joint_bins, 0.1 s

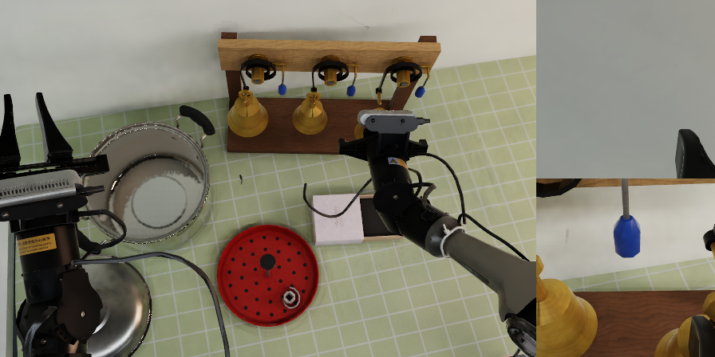R joints 30 103 -60 83 -32 -60, 464 -176 154, 85 -13 -51, -16 -99 -2, 11. L joints -8 65 -62 -27 -19 54, 386 284 498, 96 4 28, 16 -91 -39, 22. Camera 95 74 987, 33 -5 -94, -15 -99 0

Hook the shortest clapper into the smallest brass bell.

127 129 127 127 128 129 0 128 128 128 128 128 128 56
